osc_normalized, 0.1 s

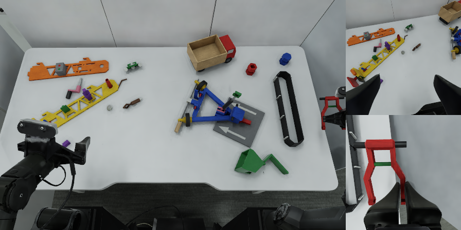R 305 -525 125, 33 -29 -90, -8 -96 28, 7. L 195 272 259, 70 -11 -71, -19 -98 -3, 90. Camera 2 -3 847, 40 2 -92, 1 -100 -2

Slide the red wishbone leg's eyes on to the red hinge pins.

[0.039, 0.044, 0.057, -0.043, -0.072, 0.033, 1.00, 0.000, 0.000, 0.000, 0.000, 0.000, 0.000, -0.80]
